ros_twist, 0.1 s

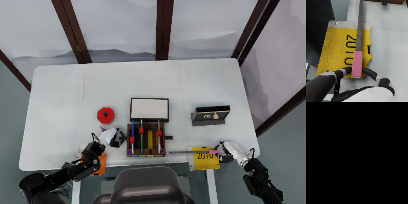R 327 -348 26, -1 72 -70, 99 8 7, 15, tips -29 133 182, -34 166 190, -34 130 137, -57 132 135, -75 133 133. L 395 113 26, 0 -78 -63, 100 0 0, 16, tips 46 131 180, 53 164 188, 48 129 136, 70 131 131, 89 132 128. Camera 1 -12 1275, 43 -2 -90, -1 -100 2

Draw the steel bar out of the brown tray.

right_twist: {linear: {x: 0.018, y: -0.034, z: 0.026}, angular: {x: -0.09, y: 0.01, z: -0.01}}
right_gripper: {position: 0.000}
right_thumb: {thumb_x: 0.000, thumb_y: 0.000, thumb_z: 0.000}
right_index: {index_x: 0.000, index_y: 0.000, index_z: 0.000}
right_middle: {middle_x: 0.000, middle_y: 0.000, middle_z: 0.000}
right_ring: {ring_x: 0.000, ring_y: 0.000, ring_z: 0.000}
right_little: {little_x: 0.000, little_y: 0.000, little_z: 0.000}
left_twist: {linear: {x: 0.000, y: 0.000, z: 0.000}, angular: {x: 0.00, y: 0.00, z: 0.00}}
left_gripper: {position: 0.034}
left_thumb: {thumb_x: 0.000, thumb_y: 0.000, thumb_z: 0.000}
left_index: {index_x: 0.000, index_y: 0.000, index_z: 0.000}
left_middle: {middle_x: 0.000, middle_y: 0.000, middle_z: 0.000}
left_ring: {ring_x: 0.000, ring_y: 0.000, ring_z: 0.000}
left_little: {little_x: 0.000, little_y: 0.000, little_z: 0.000}
